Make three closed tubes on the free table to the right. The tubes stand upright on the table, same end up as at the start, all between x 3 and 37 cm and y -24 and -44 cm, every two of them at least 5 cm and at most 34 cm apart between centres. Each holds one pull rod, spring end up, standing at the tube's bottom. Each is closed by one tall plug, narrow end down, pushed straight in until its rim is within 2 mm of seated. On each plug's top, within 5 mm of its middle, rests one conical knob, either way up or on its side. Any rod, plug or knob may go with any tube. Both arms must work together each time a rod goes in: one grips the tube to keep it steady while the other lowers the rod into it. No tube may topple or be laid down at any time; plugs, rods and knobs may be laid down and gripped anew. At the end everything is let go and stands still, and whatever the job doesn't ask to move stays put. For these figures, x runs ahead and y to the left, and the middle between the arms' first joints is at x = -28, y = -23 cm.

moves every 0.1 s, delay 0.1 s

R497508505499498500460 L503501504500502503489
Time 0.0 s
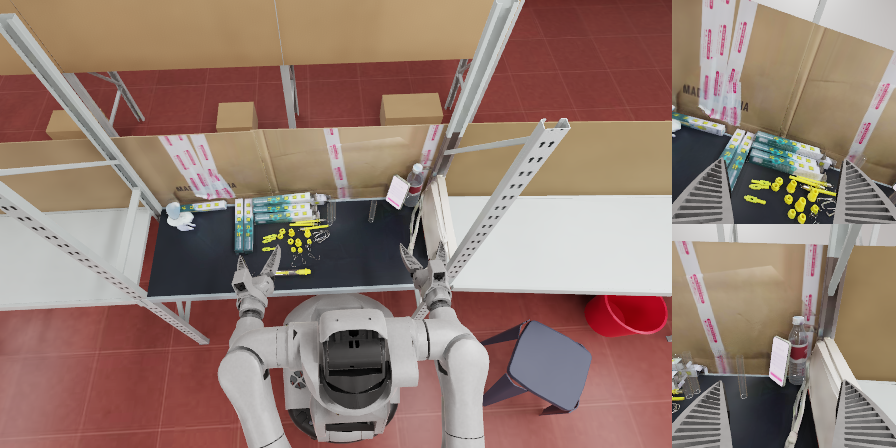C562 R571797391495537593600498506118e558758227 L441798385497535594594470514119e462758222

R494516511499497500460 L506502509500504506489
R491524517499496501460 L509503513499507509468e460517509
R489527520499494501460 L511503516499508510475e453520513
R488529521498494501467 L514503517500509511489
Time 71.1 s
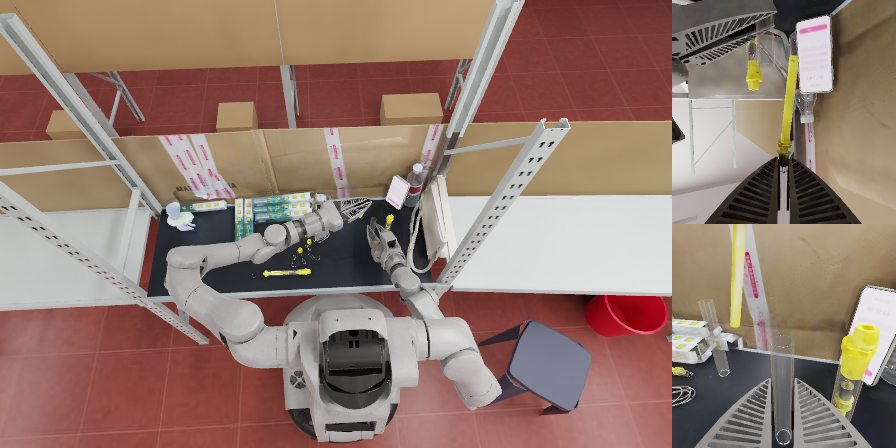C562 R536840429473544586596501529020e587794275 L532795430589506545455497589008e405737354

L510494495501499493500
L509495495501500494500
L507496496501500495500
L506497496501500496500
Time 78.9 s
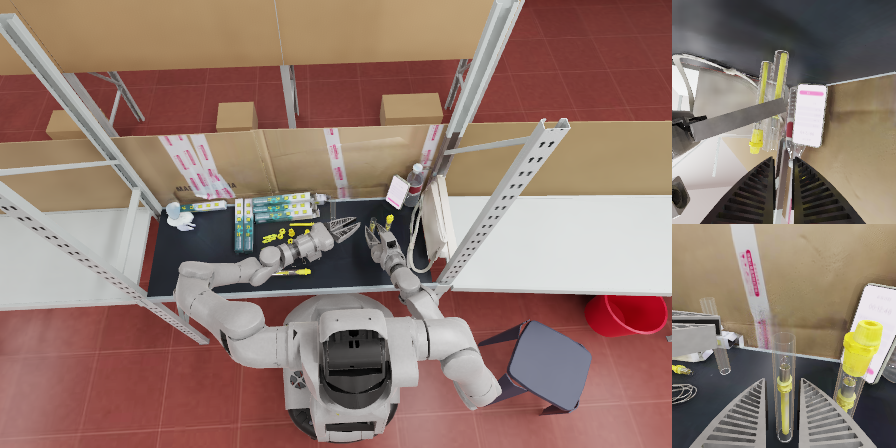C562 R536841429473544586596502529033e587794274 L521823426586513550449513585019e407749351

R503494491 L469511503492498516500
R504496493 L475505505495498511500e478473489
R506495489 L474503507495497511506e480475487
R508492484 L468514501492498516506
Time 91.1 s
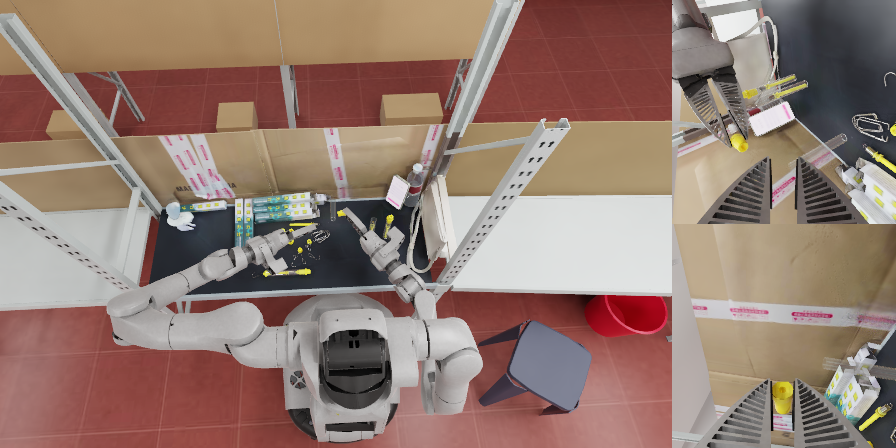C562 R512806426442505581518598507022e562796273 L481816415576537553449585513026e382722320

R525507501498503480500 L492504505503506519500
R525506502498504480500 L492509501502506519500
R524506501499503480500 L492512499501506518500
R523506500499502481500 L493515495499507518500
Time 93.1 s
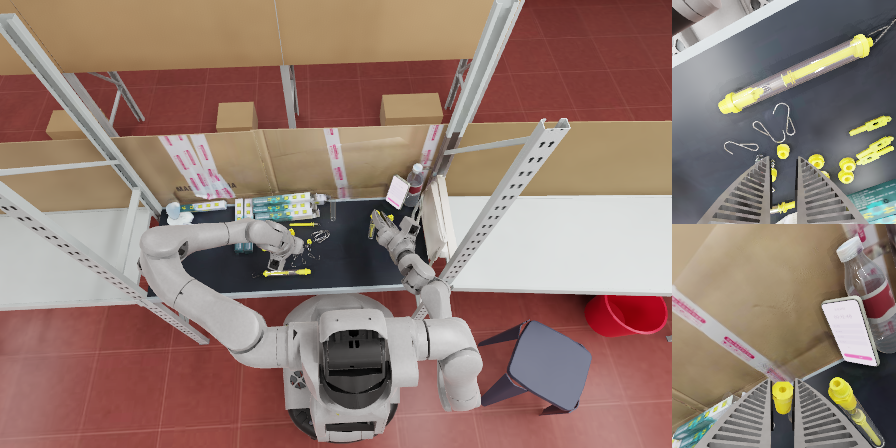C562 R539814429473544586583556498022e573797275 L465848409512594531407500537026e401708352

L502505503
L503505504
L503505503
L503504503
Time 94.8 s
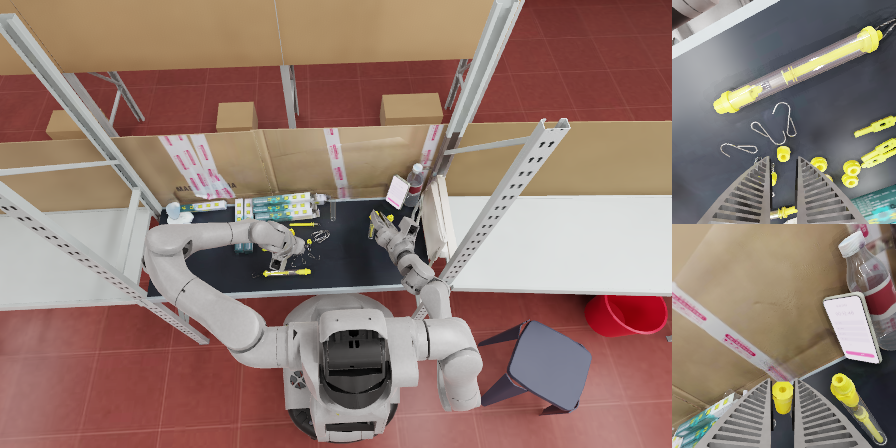C562 R538815429472544585582557498022e573797275 L466851410512594531407499536026e402710354

R506505501
R507504501
R507502501
R509502501
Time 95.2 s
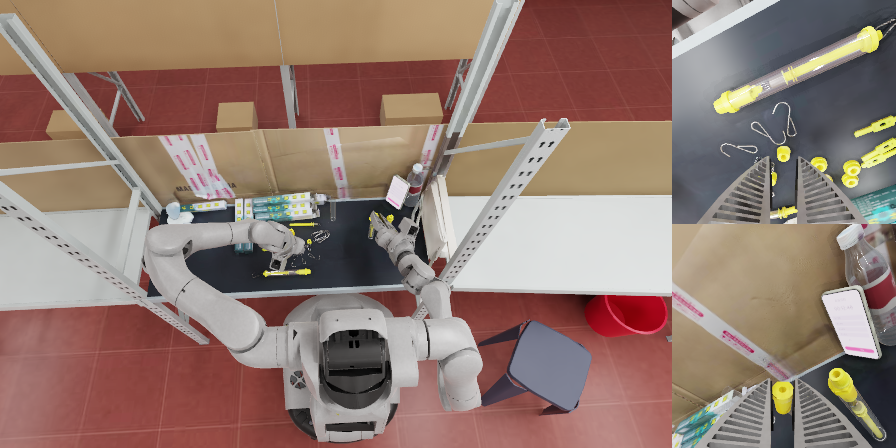C562 R538817429471545585582558498022e574797275 L466851410512594531407499536026e402710354

R510503501
R510504501501501498500
R508502501502498493500
R505501501503495489500
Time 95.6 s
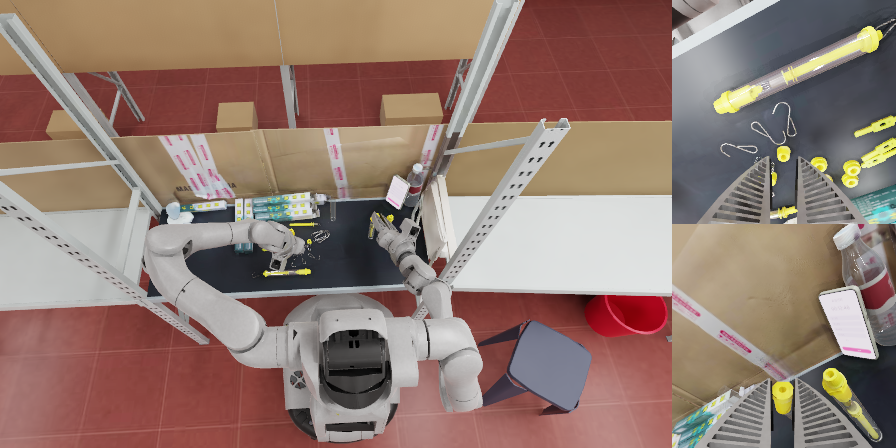C562 R540818429471544585583556499022e575796275 L466851410512594531407499536026e402710354

R500500500504493485500
R497498501505492483500
R497498501505491482500
R498499500505491482500
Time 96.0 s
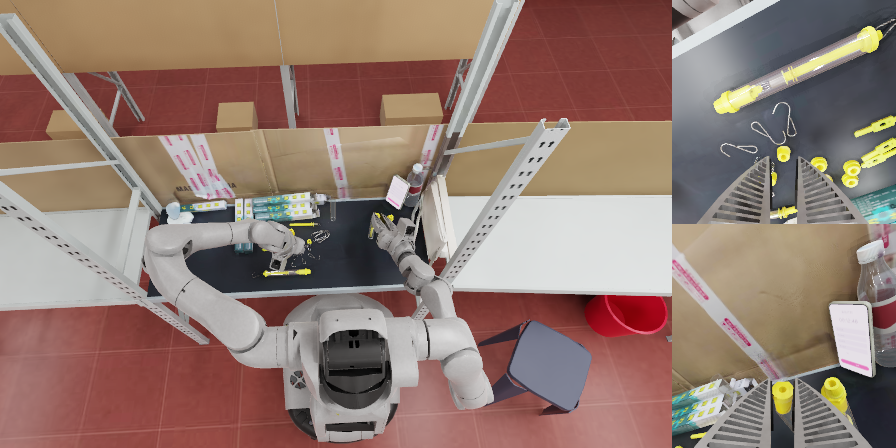C562 R539818429472545585592539510022e583795276 L466851410512594532407499536026e402710354

R498500500505492482500
R497500500505492482500
R497499500505492484500
R498498500505492486500
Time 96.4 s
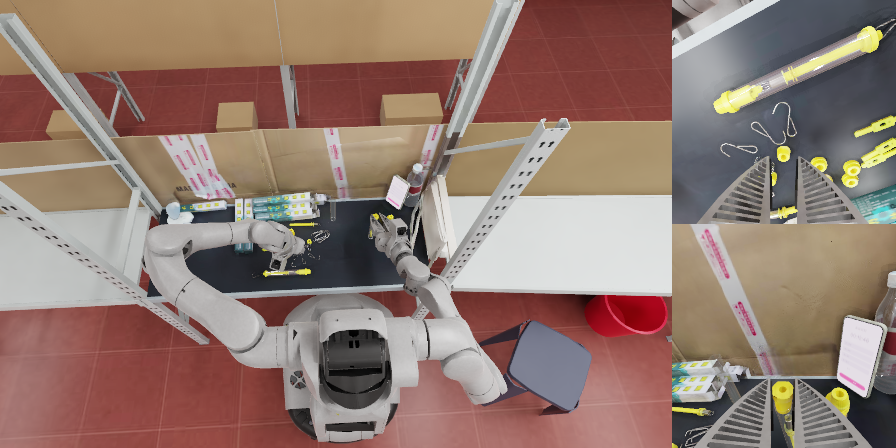C562 R537819428473545585596516522022e591793279 L466851410512594532407499536026e402710354

R499500501503495490500
R499500502502497493500
R500501502502499496500
R501503501
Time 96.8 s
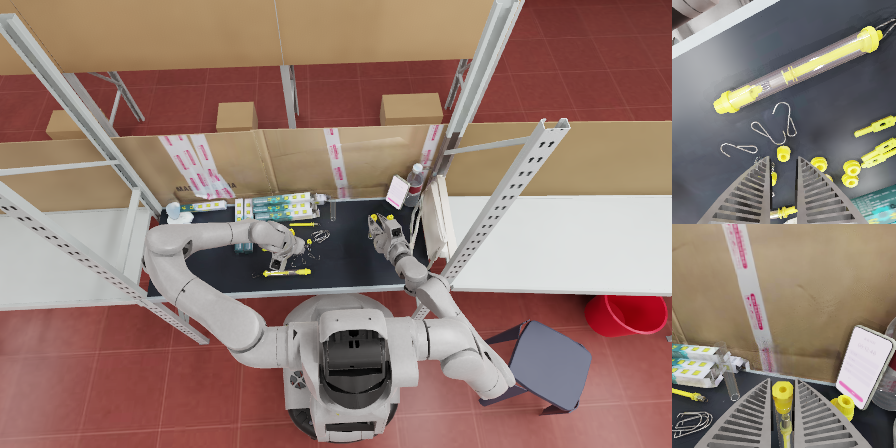C562 R536820428472546585596503529022e596792281 L466851410512594532407499536026e402710354

R501503501
R501502501
R501502501
R501503501
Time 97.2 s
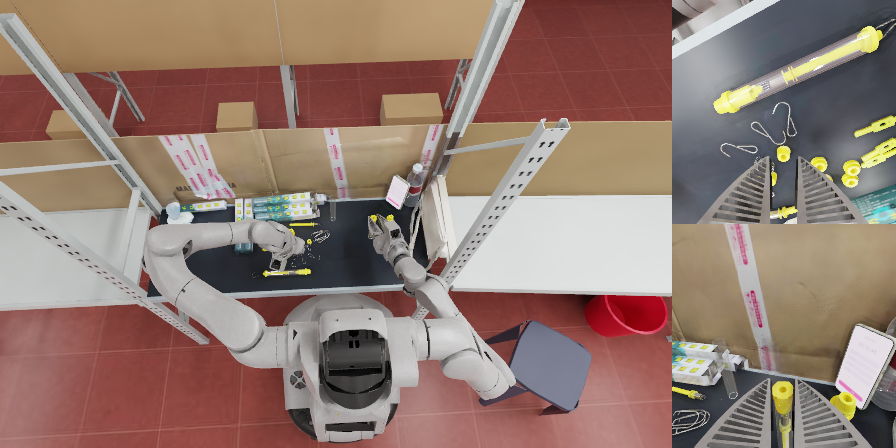C562 R536822428473545585596502529022e597792280 L466851410512594532407499536026e402710354

R501503501
R502501500
hold
hold
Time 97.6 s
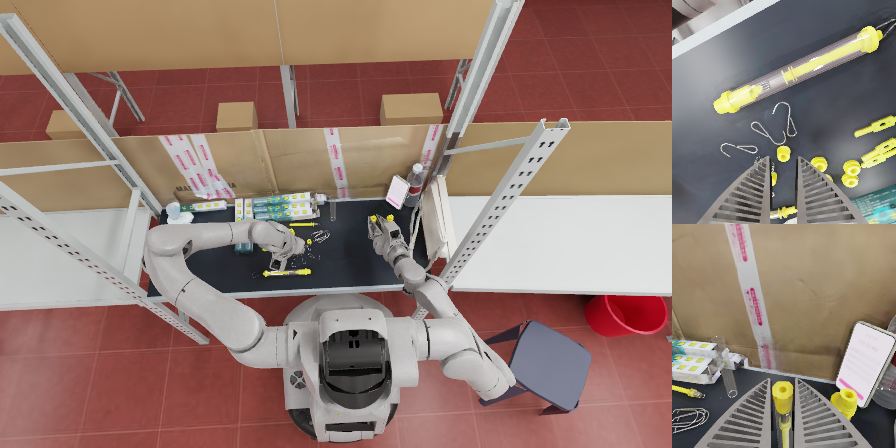C562 R536823428473545585596502529022e597792280 L466851410512594532407499536026e402710354

R502499501
R502499501
R501499501
hold
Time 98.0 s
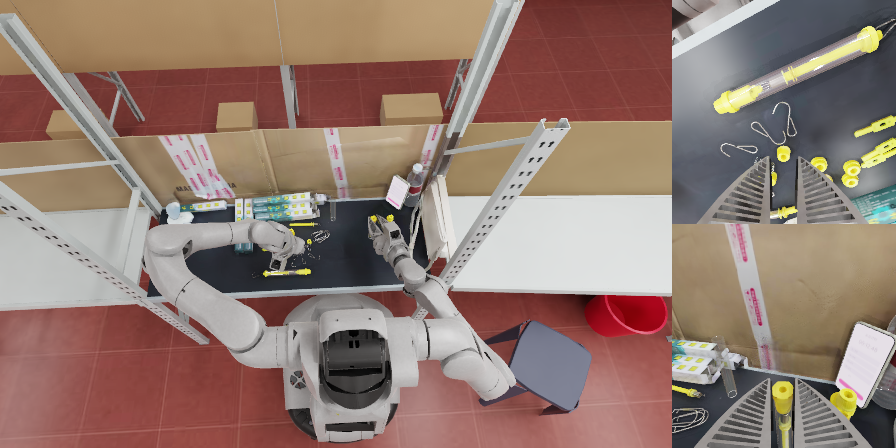C562 R536823428473545585596502529022e597792280 L466851410512594532407499536026e402710354

hold
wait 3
R500500500500500500514 L501508503
R500500500500500500514 L502516505
R500500500500500500510 L502519505
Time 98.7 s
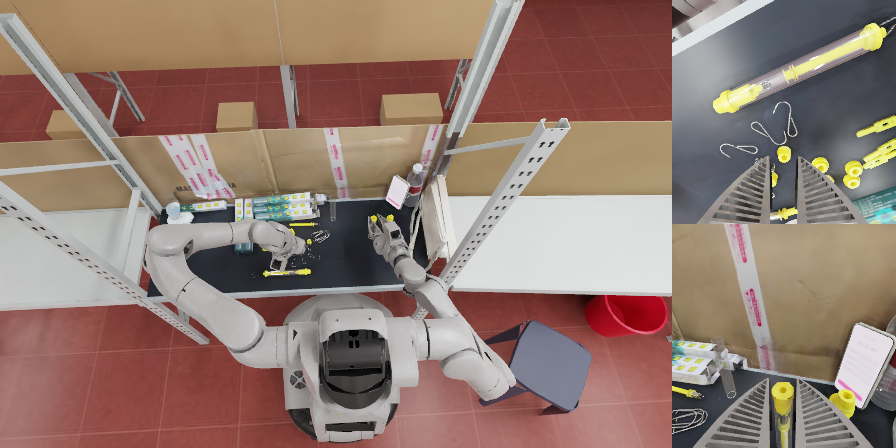C562 R536823428473545585596502529028e597792280 L466853411512594532407500536026e403711355

L503517504
L502513504
L501509503
L500505502
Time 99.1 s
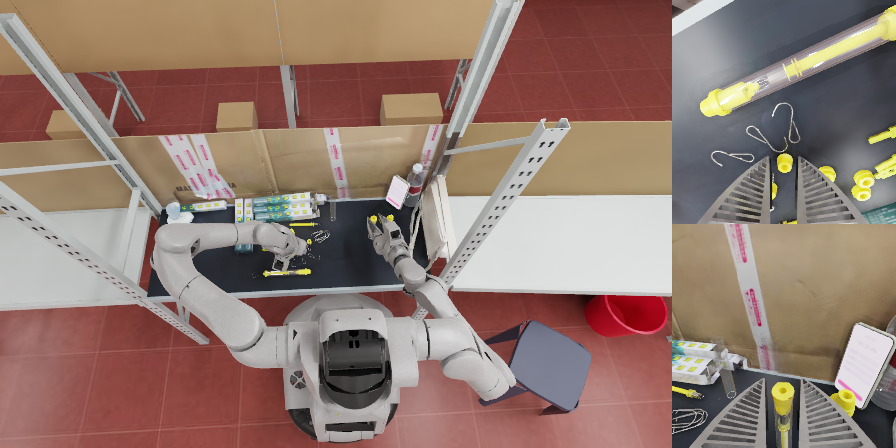C562 R536823428473545585596502529033e597792280 L467858412512594531407500536026e406714358

hold
L499500501500501500483
L499500501500500500483
L498500501500500500491
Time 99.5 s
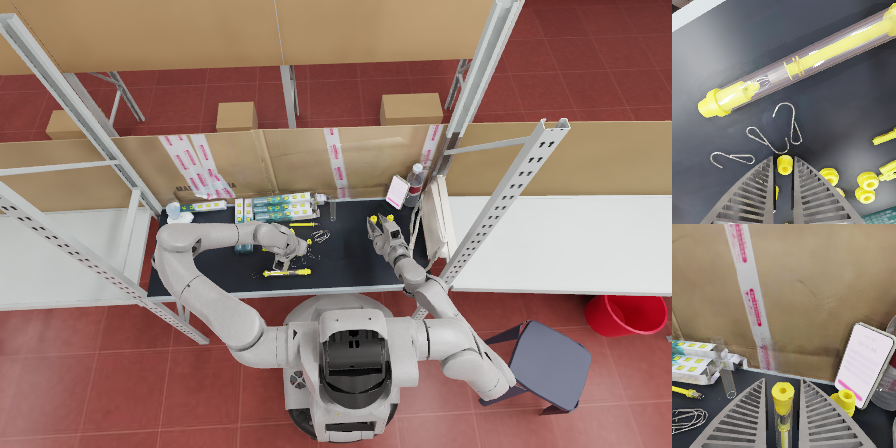C562 R536823428473545585596502529033e597792280 L467859413513594531407500537016e406715358

L498500500500500500495
L499500500500500500495
L500500500500500500495
R502495491 L500489500500500500505
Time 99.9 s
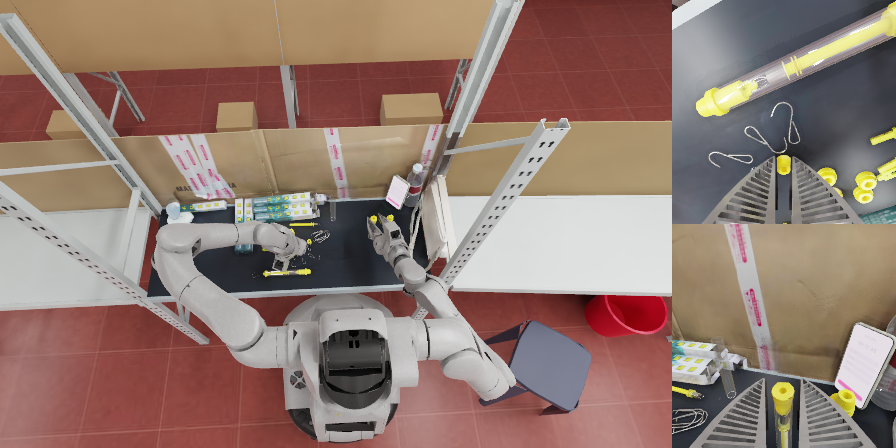C562 R536823428473545585596502529033e597791279 L467859413512594531407500537014e406715358

R505491482 L500479500
R507489476 L510473502500504500500
R506490472 L521472505500507500500
R505490473 L526473505500508500500
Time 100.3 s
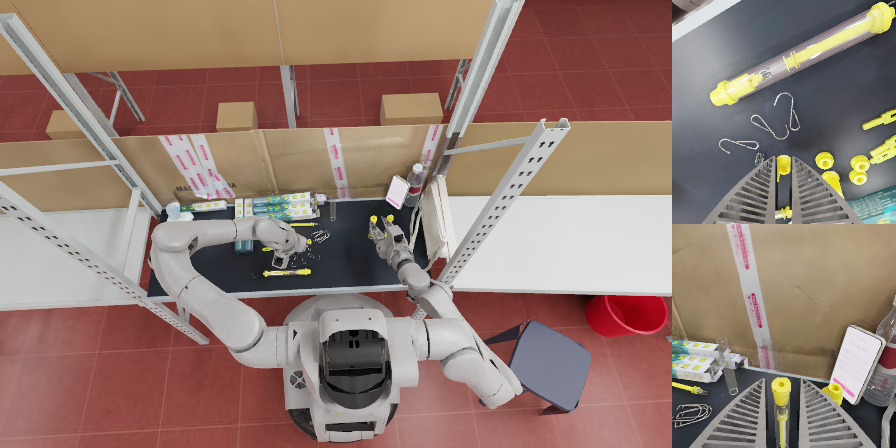C562 R539818421473544586596501529033e599788273 L470850414514594531409500541014e406710357

R503494479 L529477505500510500500e511490506
R502497485 L532481505500511500500e514493508
R502496488 L532485503500511500500
R501497492 L523491501500507500500
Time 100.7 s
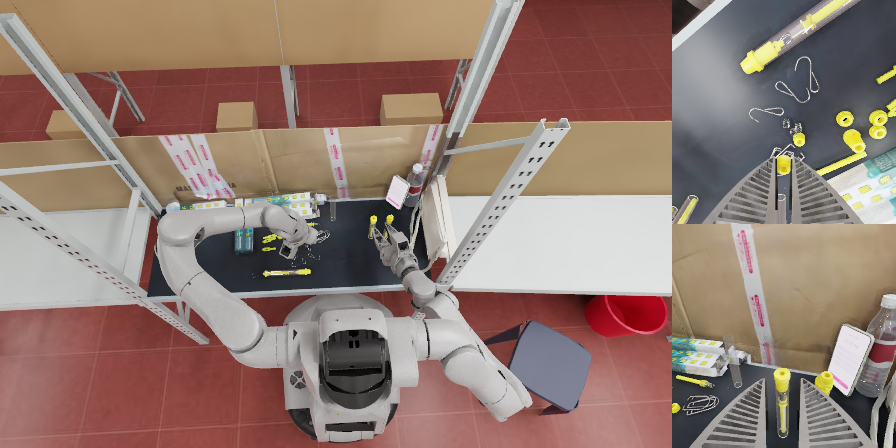C562 R541816415473545585596501529033e602784267 L481843416517594529414500551014e410706360

R500499496 L523488504500508500500
L528484504500510500500
L533481507500511500500
L523488505500508500500
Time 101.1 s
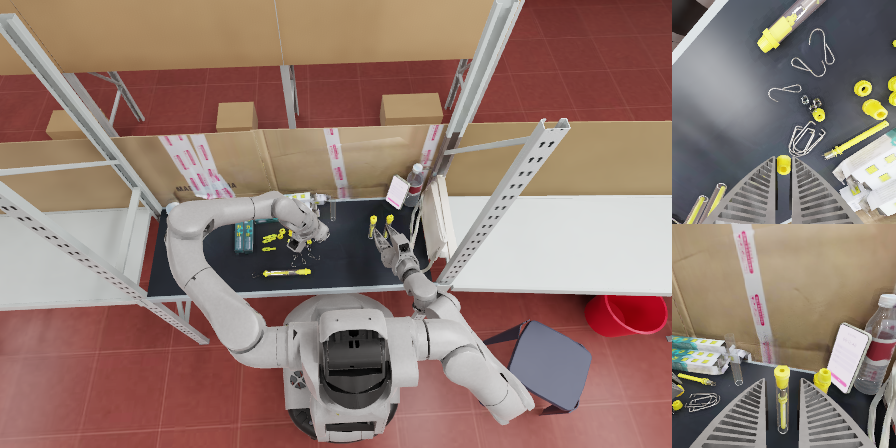C562 R541816414473545585596501529033e602783265 L491837418521594527421500561014e417703363

L523488505500508501500
L528485504500510501500
L534481507501511500500e522493507
L522487504500508500500e514498504
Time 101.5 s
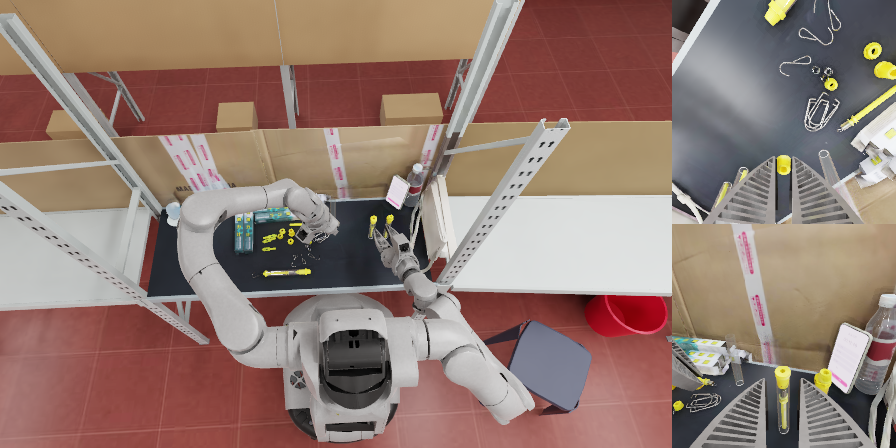C562 R541815414473545585596502529033e602783265 L502831421524594524429500571014e425699367

L521490502499507500500
L527488502500508500500
L534484505500510500500
L524488503500507501500
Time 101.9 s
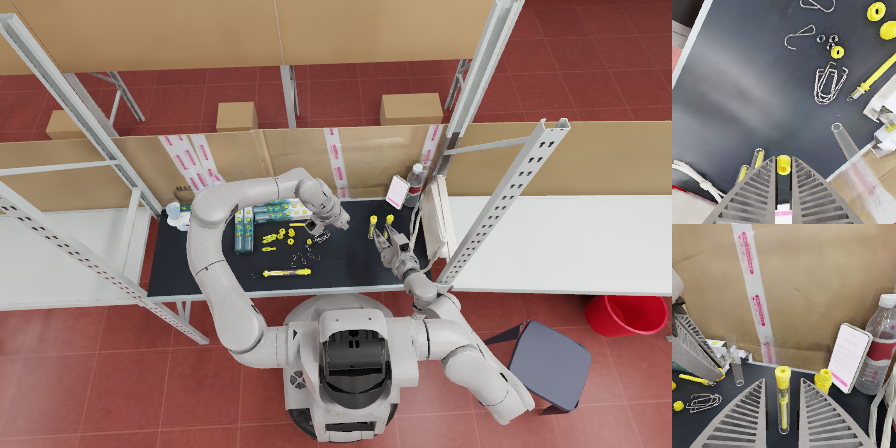C562 R541815414473545585596502529033e602783265 L512826423527594521438500578014e432698369

L524489503500506501500
L529487503500507500500
L534484504501508500500
L524489502500505500500
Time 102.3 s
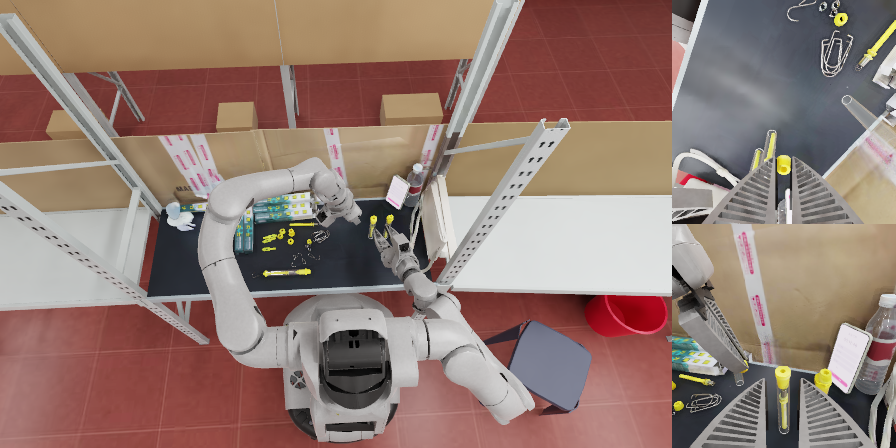C562 R541815414473545585596502529033e602783265 L522821425528594518445500584014e441695370

L521492501500504500500
L519493502500503500500
L520493501500503500500
L516495501
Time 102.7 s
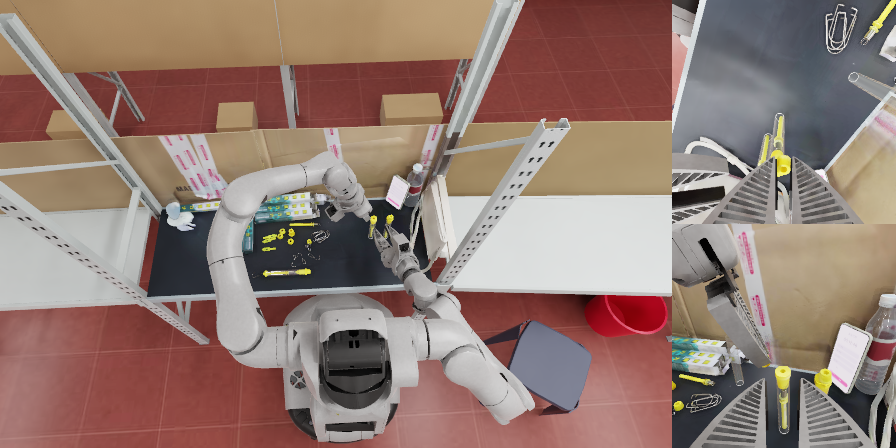C562 R541815414473545585596502529033e602783265 L531817427530594517450500586014e449694371

L513496501500502500500
L510496500
L507497500
L505500500
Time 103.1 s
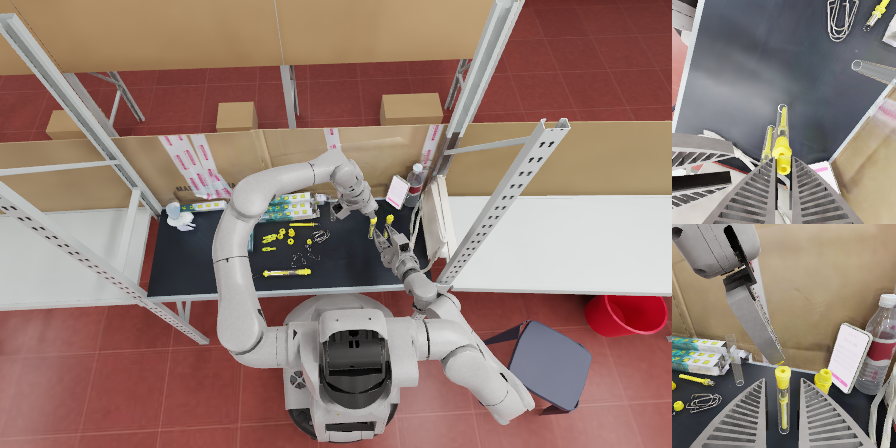C562 R541815414473545585596502529033e602783265 L535816427530594517451500587014e453694371

L503504499
L503506499500501500500
L503506499
L504506499
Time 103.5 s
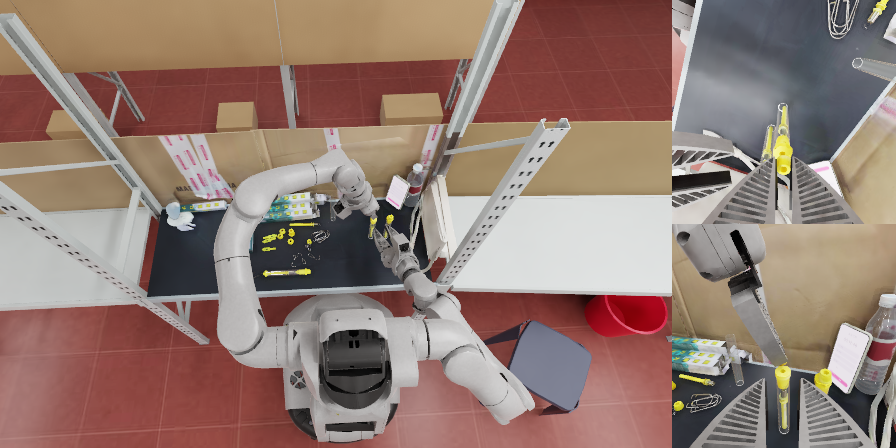C562 R541815414473545585596502529033e602783265 L536817427530594516452500588014e455694371

L503505500e500507502
L502503500
L500502499
hold
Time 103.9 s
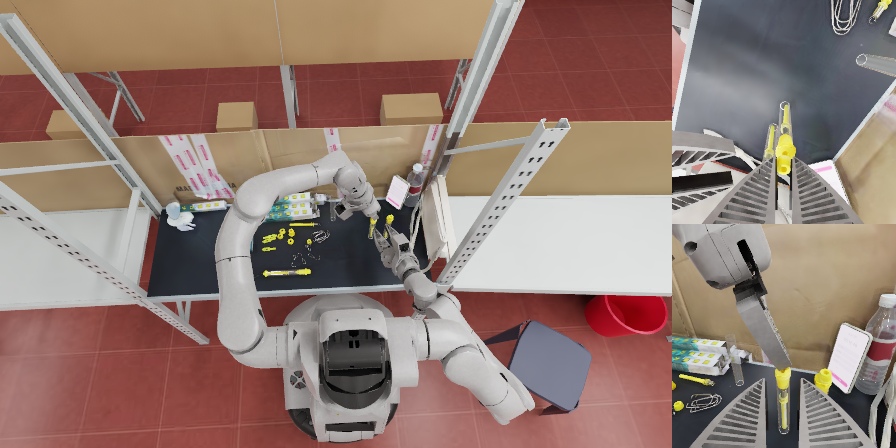C562 R541815414473545585596502529033e602783265 L537818427530594516452500588014e455696371

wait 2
L499504501
L498507501
L499507501
L500505501
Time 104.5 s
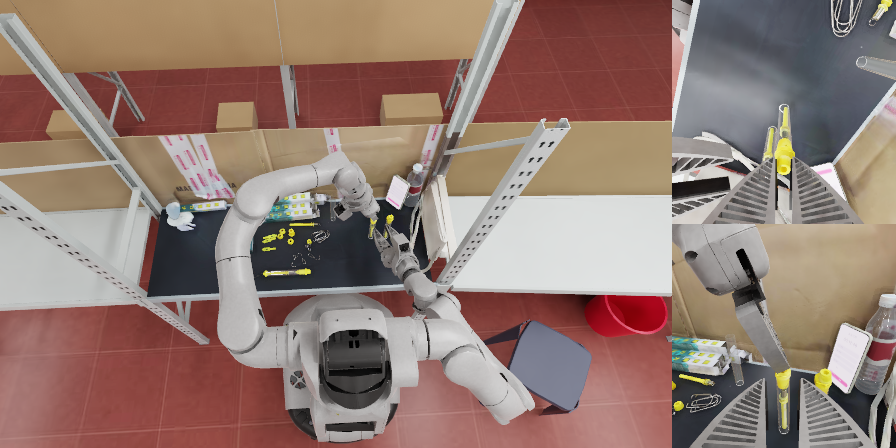C562 R541815414473545585596502529033e602783265 L536820427530594516452500588014e455697371

L501503500500500500514
L502501500500500500512
L502501500500501500508
hold
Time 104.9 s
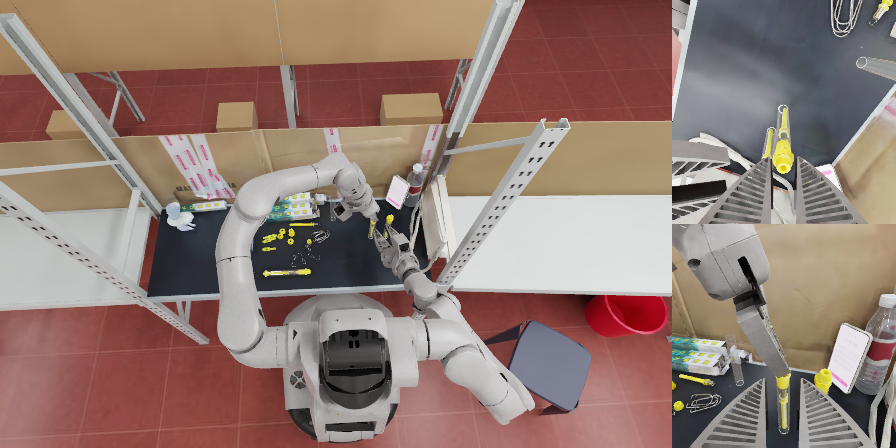C562 R541815414473545585596502529033e602783265 L536820428529594516452500588024e455697372

hold
hold
L498492498
L495484497
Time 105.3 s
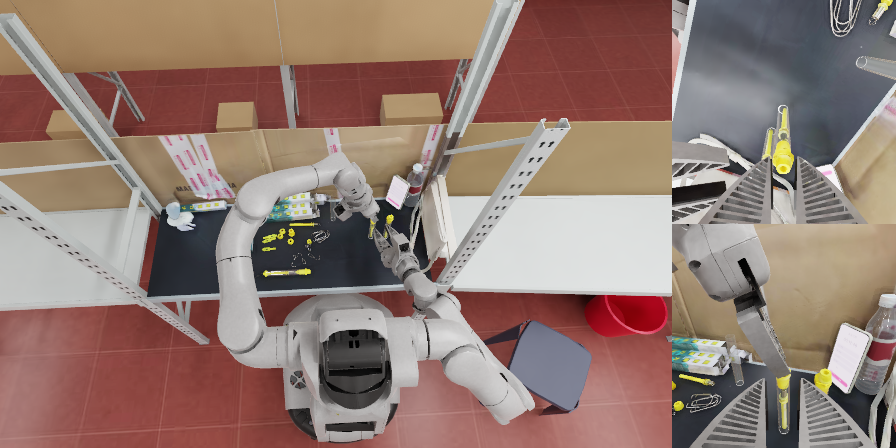C562 R541815414473545585596502529033e602783265 L536820427529594516453500588024e455697371

L480486498500503502500
L467493500501505505500
L469497501501505505500
R494503503 L471501501501506505500
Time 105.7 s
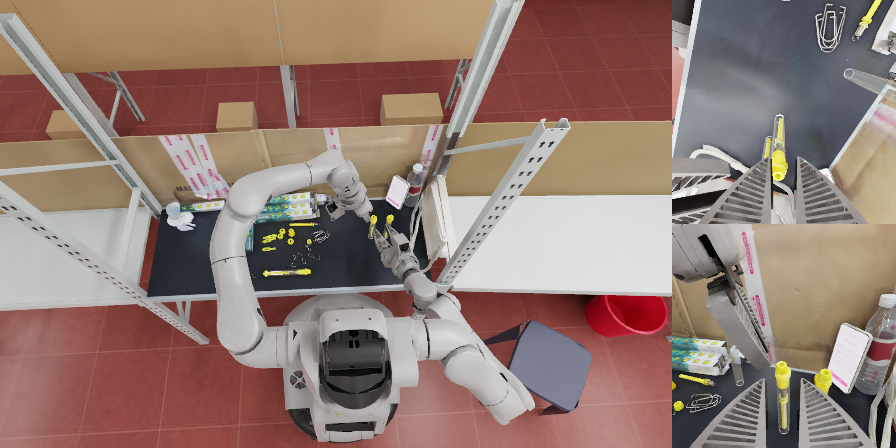C562 R541815414473545585596502529033e602784266 L529817426527595515457498590024e451693370

R488506505 L466507502500507506500
R485506507 L464509502500507506500
R480509511 L468510505501506505495
R473513514 L471512506501506505495
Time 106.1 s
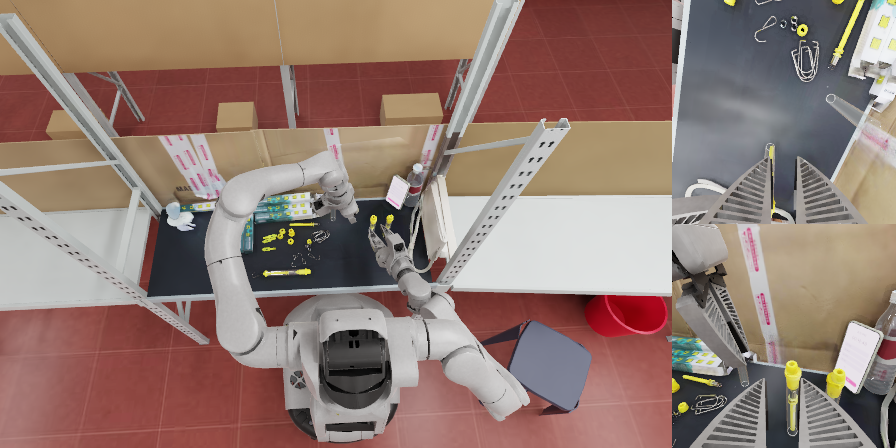C562 R535818415473545585596503529033e600786268 L515821427520597513466494594024e448692370

R471513517 L471513507500507505500
R483507514 L482507504500505503500
R482507515 L483508506500504502495e495505501
R475512516 L477513508501505504495e495507502
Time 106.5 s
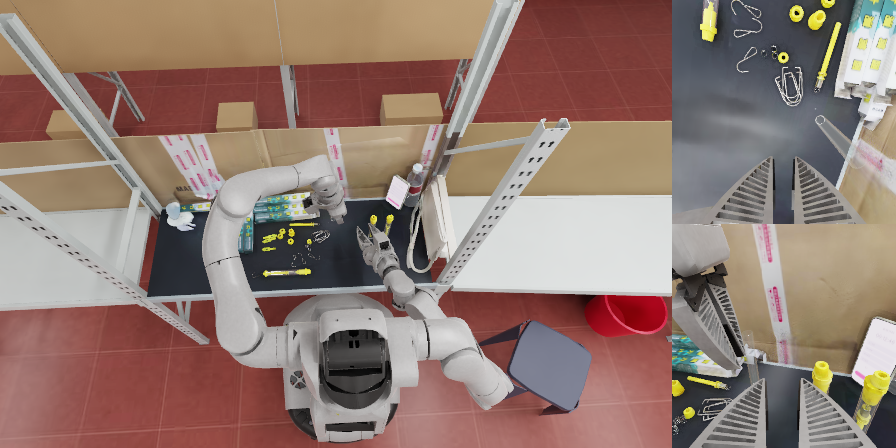C562 R526823419473545585596503529033e593791275 L505825428516598512474492596018e446692370

R470513519 L472519508500506505500
R482507515 L483513505500504503500
R482506517502500499500 L483512506500503502500
R477510520 L477515508500505503500
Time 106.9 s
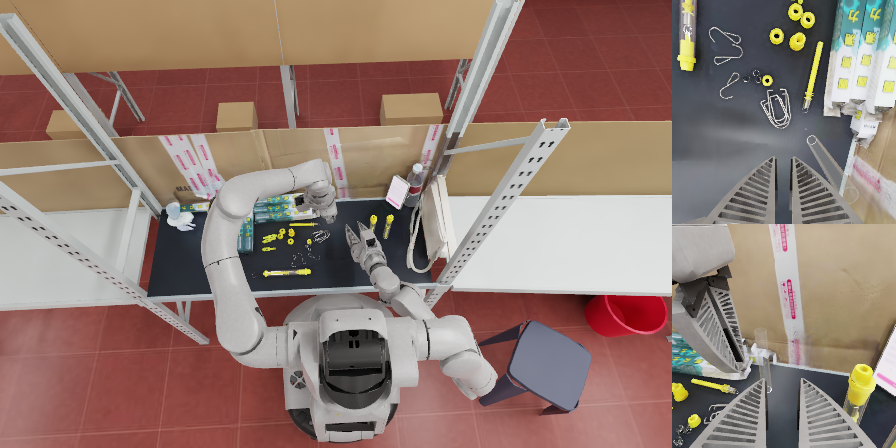C562 R516828424473545585596502529033e586796281 L496831431511599512481491598015e445695371

R472510524 L472517509500505504500
R482503519e479507515 L484511506500503503500
R486502520e482505514 L482512507500504503500
R484507521 L476516509500505503500
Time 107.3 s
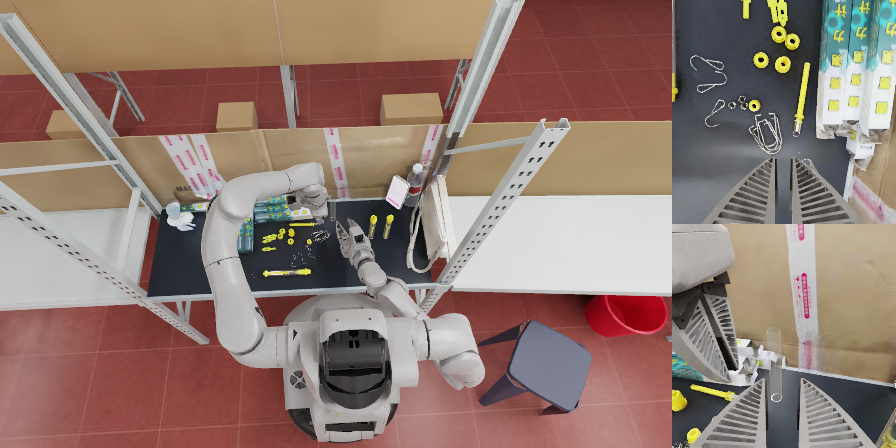C562 R508832430473544586596502529033e579798287 L487836434507599511487490599015e445697371

R483509522 L473518509500505503500
R488502516 L484511506500503502500
R493500511 L487509504500502502500
R495500509 L486509505500503502500
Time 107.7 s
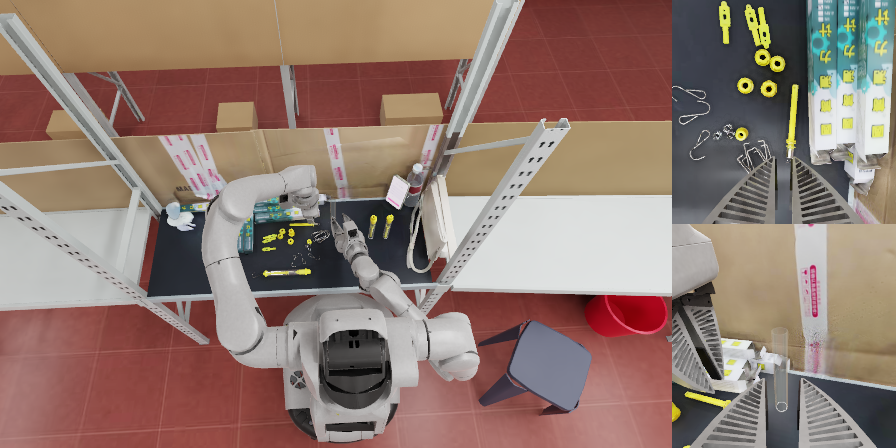C562 R504835436474545585596502529033e574800292 L478842437503599511493489599015e445700372

R495501507 L486509504500503502500
R495499506 L489507504
R496499505 L491506503500501501500
R496499505 L492505503
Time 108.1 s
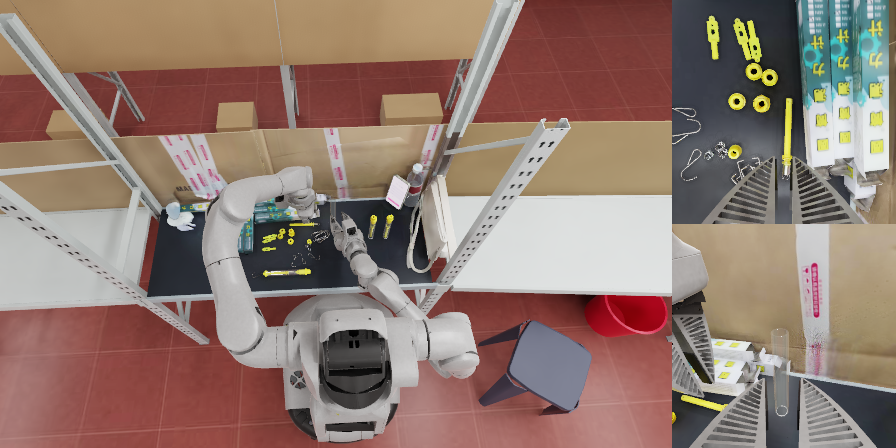C562 R503836439474545586596502529033e573800294 L474845438501599511497489599015e444702372

R496499503 L495503501500501501500
R496498502 L496503501
R497498501 L495503501
R497498501 L495503501500501501500
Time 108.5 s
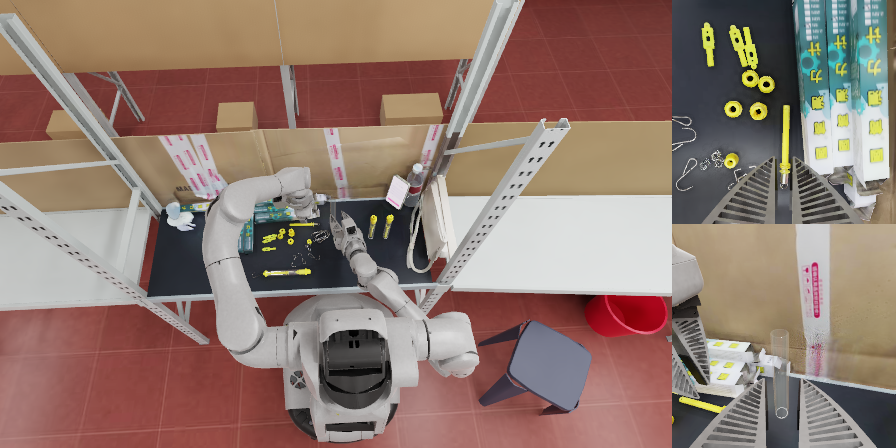C562 R503836440474544586596502529033e572800295 L471847439501599512498488599015e444703373

R497498501 L495503501
R497498501 L495503501500501501500
R498498500 L496502501
hold
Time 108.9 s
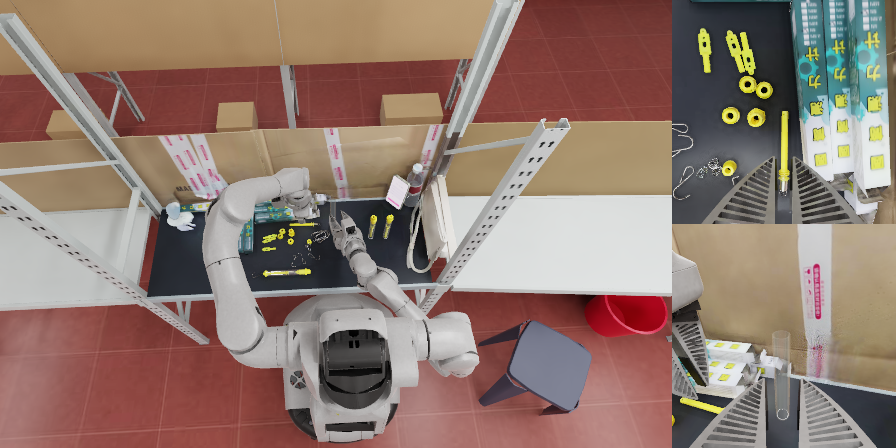C562 R502836440473544586596501529033e572800295 L470847439500599512498488599015e444704373

hold
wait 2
R498503506
R497506511
R496507516
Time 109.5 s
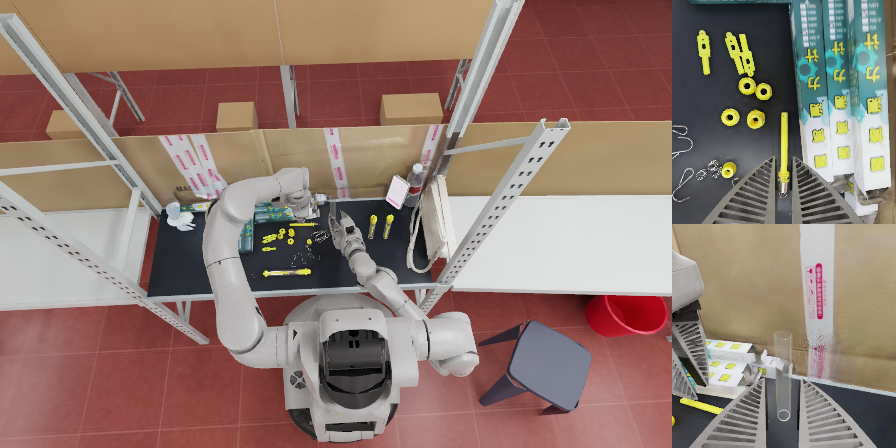C562 R501837441473544586596501529033e571800296 L469848440500599512499488599015e444704373

R496507519
R496506517
R497504514
R498503510
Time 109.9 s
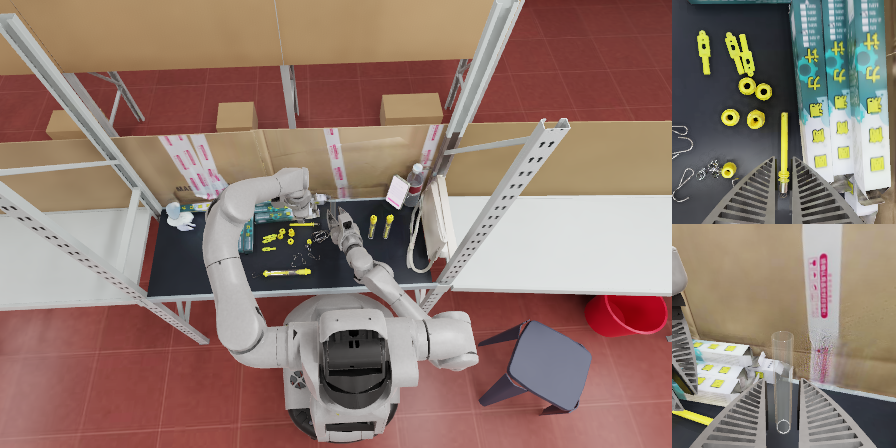C562 R499840447473544586596501529033e569800301 L469848440500599512499488599015e444704373

R499502509
R499501505501500500482
R499500502501500500482
R500501500500500500491
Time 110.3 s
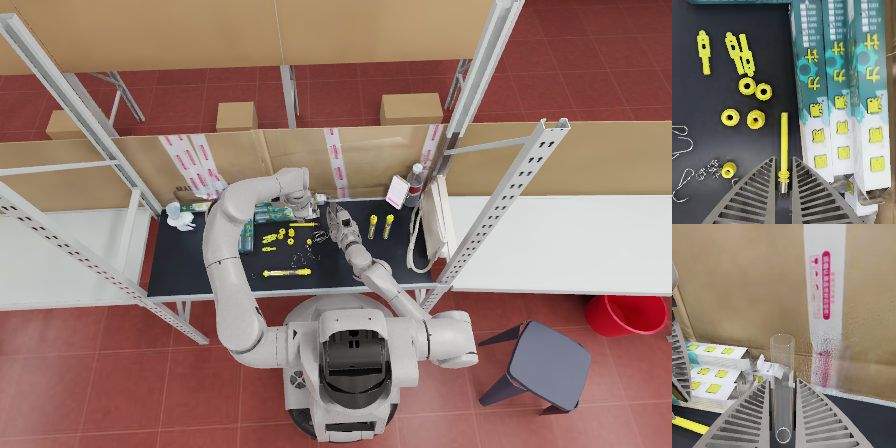C562 R499840449473543586596501529020e568800303 L469848440500599512499488599015e445704373

hold
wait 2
R501493500500500500506 L509500499
R501484499 L517499498
R513488489 L526499500
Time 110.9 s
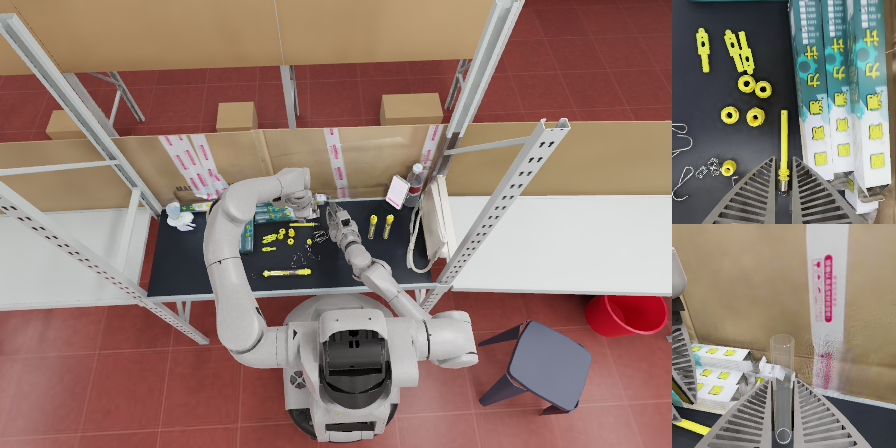C562 R498838449473543586595501530020e568800303 L471848439500599512499488599015e446704373

R523496478 L531499504
R521506476 L526500502
R521507474 L517503498
R524505472 L510505496
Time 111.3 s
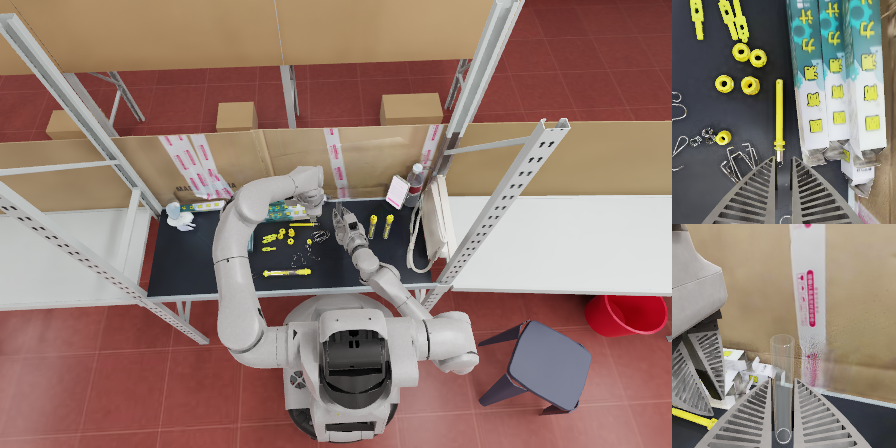C562 R505835443473542586596501530020e574800297 L481847441500599512500488599015e453706373

R525504471 L509505496
R516504480e509496477 L506502498
R513504482e507496480 L503504500
R514503483 L501506501
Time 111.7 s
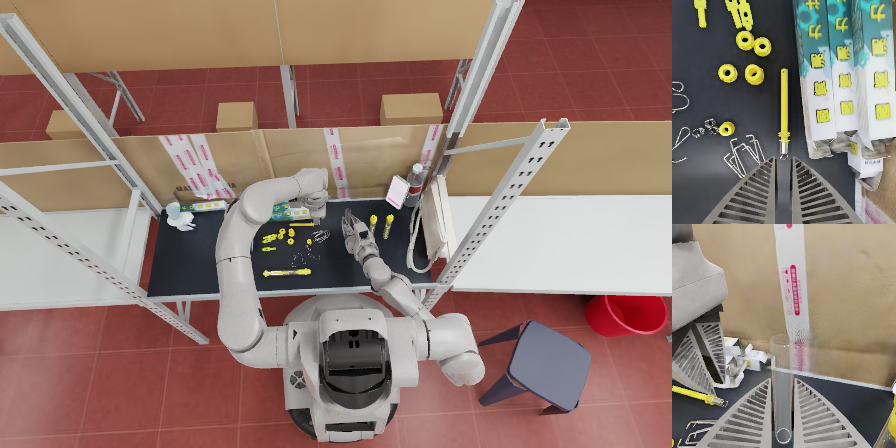C562 R513836435473543586595501530020e581798288 L484849440499599511500489599015e455708374

R515503484 L501507501
R513502486 L501505501
R509502489 L501504501
R506505492 L501502502
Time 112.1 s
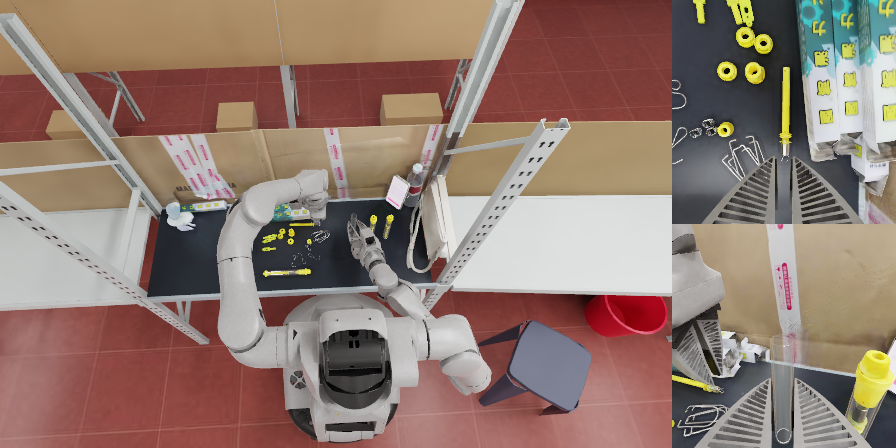C562 R518836430473543586595500530020e584797283 L484851440499599511499489599015e455709374

R504507495 L501500502
R504507496
R504507497
R504506497
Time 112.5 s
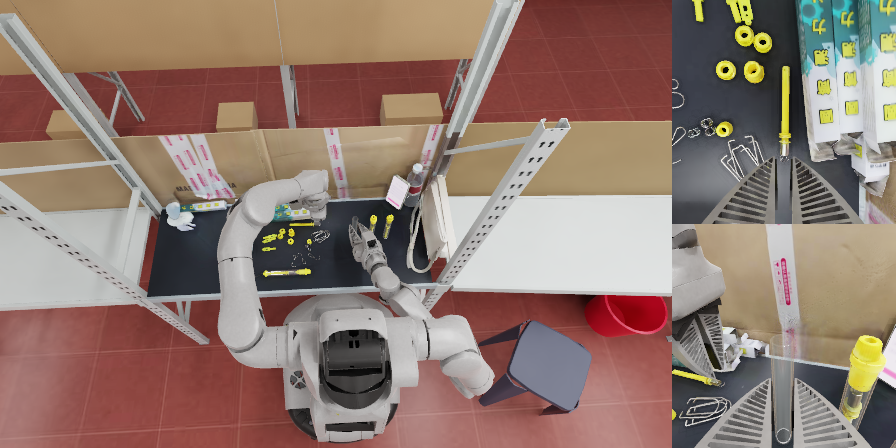C562 R519838428473543586595501530020e586796281 L484851440499599511499489599015e456710374

R504506498
R503506499
R503505500
R501502500
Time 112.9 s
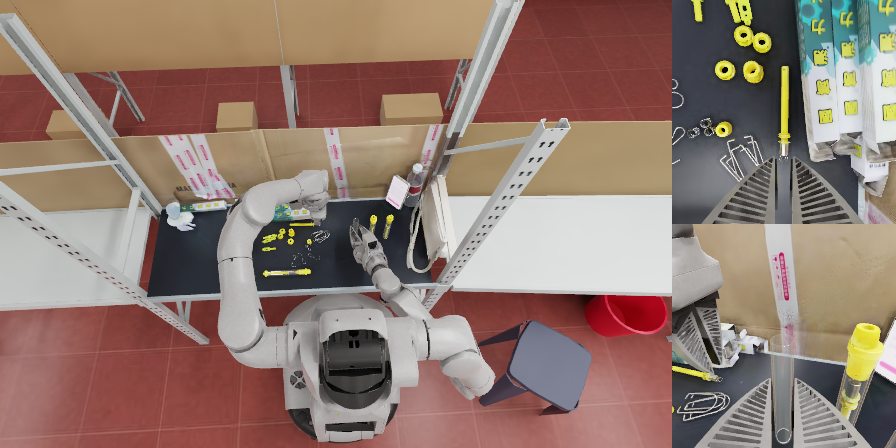C562 R520840428473543586595501530020e586796280 L484851440499599511499489599015e456710374

hold
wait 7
L500507501
L500515501499501500500
L500518501
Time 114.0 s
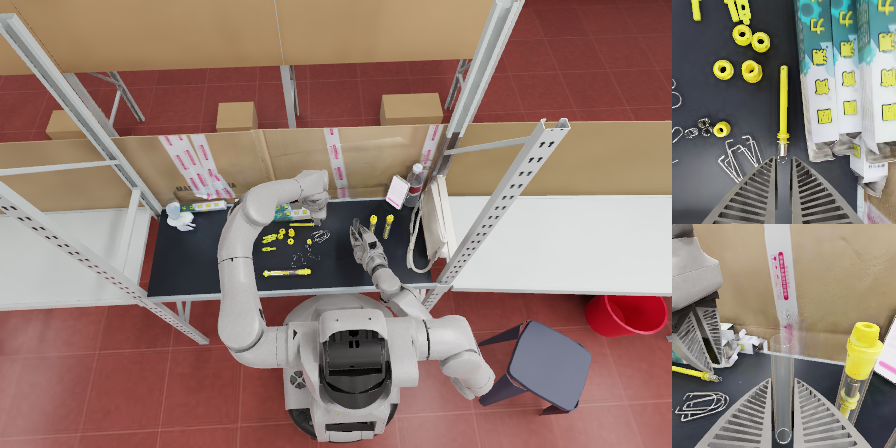C562 R520840428473543586596501530020e586796280 L484853441500599512499488599015e456711374

L499517498
L499514498
L499512498
L499509498
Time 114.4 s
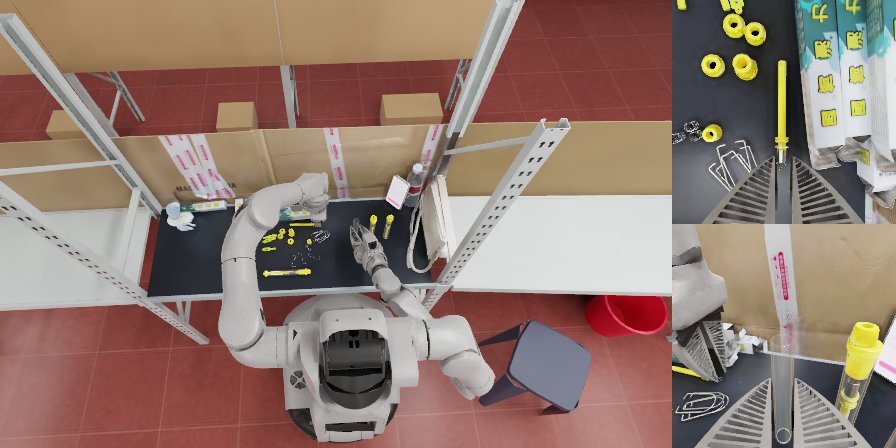C562 R520840428473543586596501530020e586796280 L485858441500599511499489599015e458716374

L499508498
L499505499
L499503498
L499502498500500500491
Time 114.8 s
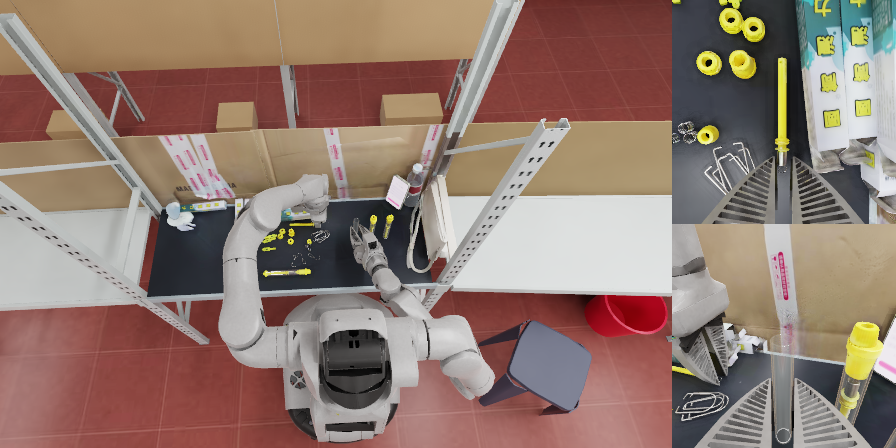C562 R520840428473543586596501530020e586796280 L485860442500599511499489599015e459717374

L499502498500500500491
L498501499
L498501499
L498501499
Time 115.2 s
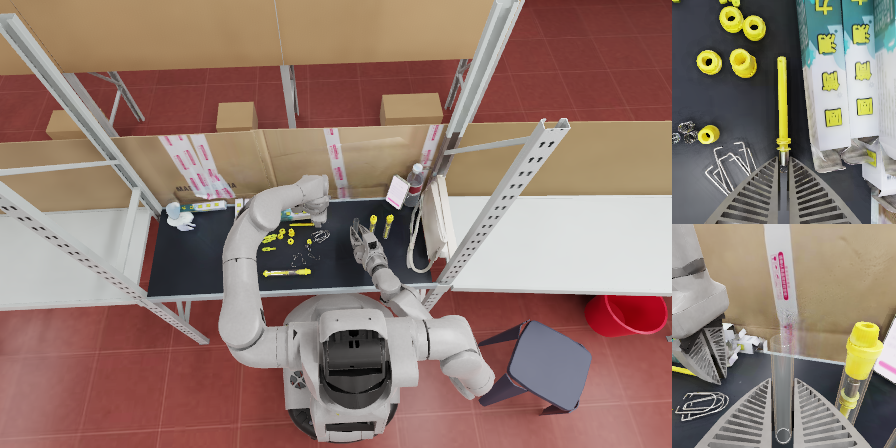C562 R520840428473543586596501530020e586796280 L485860441500599511500489599008e458717374

L499492498
L499483497
L504472497501498495500
L509466497502497489500
L510463496502496484500
